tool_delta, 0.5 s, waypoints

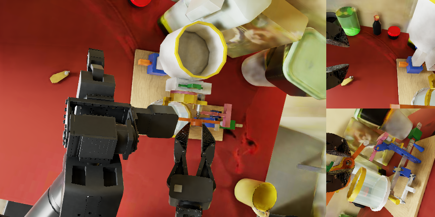R 337 669 -32, 29 42 86, -90 43 10, 24. L 126 706 94, 12 86 50, -7 51 -86, 35. Camera 868, 37 93 1, 93 -37 0

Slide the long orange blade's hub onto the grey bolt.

R496497504500500501476 L500500500500500500501
